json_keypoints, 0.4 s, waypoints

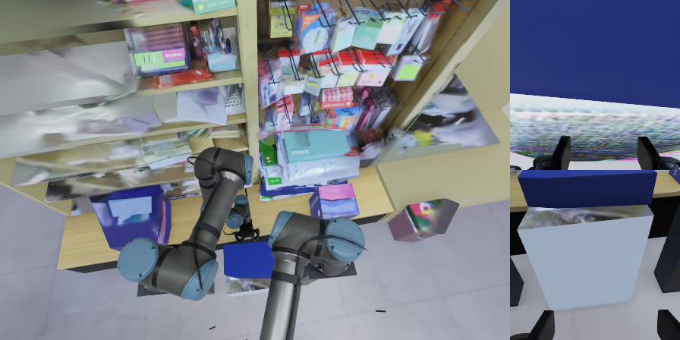R -278 -2 367, 81 -7 -58, -9 -100 0, 87. L 178 2 265, -61 -4 -79, -7 100 -1, 60. Camera -154 -39 1804, 47 -2 -88, -9 -100 -2
{"right": {"points": [-375.4, 6.9, 436.1, -272.9, 51.7, 367.0, -282.7, -55.3, 366.6]}, "left": {"points": [251.3, 7.4, 359.2, 175.0, 42.2, 264.5, 180.3, -38.1, 264.9]}}

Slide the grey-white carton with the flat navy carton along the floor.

{"right": {"points": [-375.8, 6.9, 436.2, -273.3, 51.8, 367.1, -283.2, -55.3, 366.6]}, "left": {"points": [222.9, 8.2, 353.2, 140.6, 42.6, 263.4, 146.0, -37.4, 263.7]}}
